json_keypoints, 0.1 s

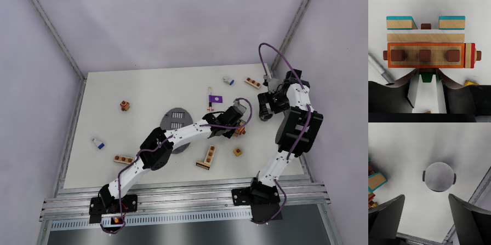R 368 -426 93, 33 19 -92, 26 -96 -10, 84. L 309 -230 47, 48 -49 -73, -69 -72 3, 31. Camera -179 4 974, 50 -2 -86, -6 -100 -1
{"right": {"points": [328.3, -448.3, 203.5, 354.9, -376.1, 97.8, 382.0, -476.1, 87.5]}, "left": {"points": [251.6, -171.9, 134.4, 291.4, -248.5, 47.2, 326.4, -212.0, 45.8]}}

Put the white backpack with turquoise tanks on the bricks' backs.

{"right": {"points": [340.4, -462.2, 202.2, 367.4, -398.4, 91.2, 395.6, -498.3, 89.3]}, "left": {"points": [254.4, -170.7, 124.3, 313.9, -231.9, 39.4, 326.9, -216.7, 39.8]}}
